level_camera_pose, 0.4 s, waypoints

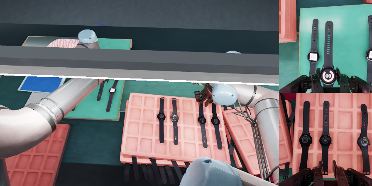R 322 734 411, -4 100 -1, -100 -4 8, 28. L -213 776 594, 5 100 0, -99 5 9, 43. Camera 899, 0 84 54, 100 0 0
R581684353496600499400496508028 L447694399505600500401505509043

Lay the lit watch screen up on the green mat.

R582687353501600500400501508029 L444698400500600500400500510003
